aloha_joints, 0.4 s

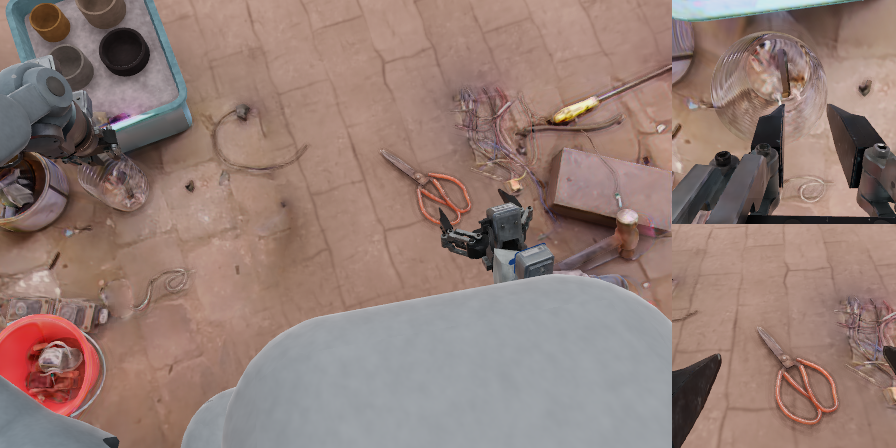R joints -114 73 28 123 12 -15 3, 306 -220 232, 81 10 -58, 13 -99 1, 101. L joints -25 -42 102 -76 -139 36 -27, 495 365 176, 7 2 -100, 11 -99 -1, 27. Camera 98 35 1189, 21 -4 -98, -17 -98 0
[-0.443, -0.730, 1.778, -1.318, -2.432, 0.622, -0.477, 0.27, -1.989, 1.274, 0.495, 2.148, 0.212, -0.254, 0.060, 1.00]

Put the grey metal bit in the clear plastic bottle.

[-0.435, -0.768, 1.848, -1.452, -2.214, 0.470, -0.375, 0.34, -1.989, 1.274, 0.495, 2.148, 0.212, -0.254, 0.060, 1.00]
